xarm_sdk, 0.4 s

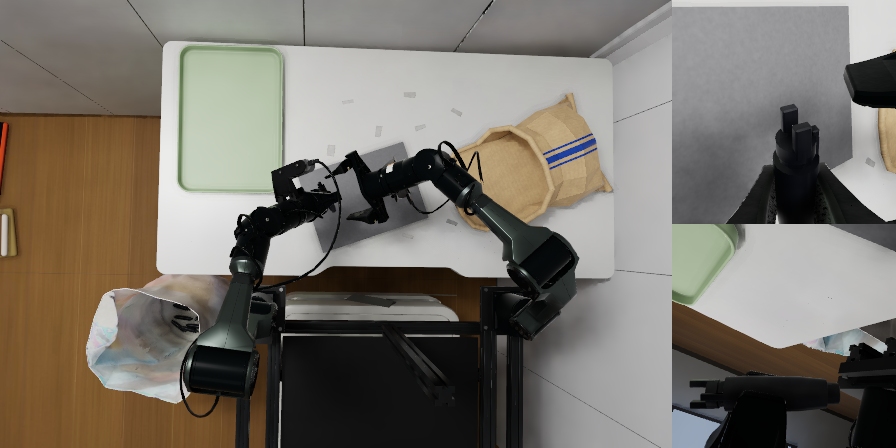R 258 122 172, -19 72 -66, -83 -48 -29, 99. L 255 159 168, 34 -56 -76, 21 -74 64, 15. Camera 160 190 1116, 4 -6 -100, 2 -100 6
right.set_servo_cartesian([258.4, 122.3, 172.0, -156.6, 43.7, -42.9])
right.set_gripper_position(846)
left.set_servo_cartesian([254.6, 158.7, 167.6, 139.9, -8.0, 22.3])
left.set_gripper_position(126)

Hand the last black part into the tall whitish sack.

right.set_servo_cartesian([260.7, 114.5, 170.2, -156.5, 43.5, -42.8])
right.set_gripper_position(849)
left.set_servo_cartesian([249.0, 225.7, 164.8, 141.1, -7.4, 23.1])
left.set_gripper_position(0)
